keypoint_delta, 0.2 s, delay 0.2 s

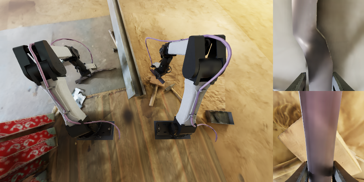R 189 587 313, -6 97 -22, 81 18 55, 27. L -403 638 354, 3 100 -5, 53 -6 -85, 30. Camera 655, 2 95 31, 100 -2 0

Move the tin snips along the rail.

R456446455479499534438494498 L493456497480503533521498488
